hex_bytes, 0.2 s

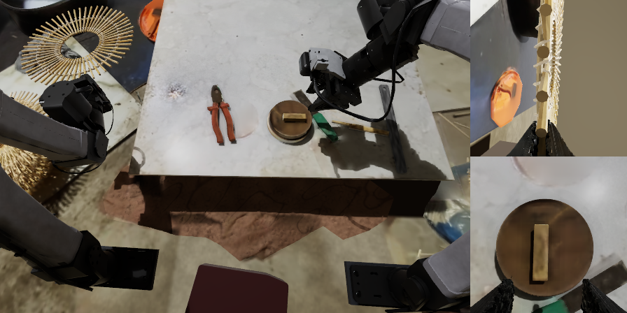R 163 440 309, -52 85 3, 4 0 100, 46. L -404 468 405, -39 18 90, -8 -98 16, 6. Camera 703, -3 93 36, 100 3 0

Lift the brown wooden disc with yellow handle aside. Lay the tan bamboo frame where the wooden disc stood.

8008008008008008007F77FF7FD80480980380DFFF
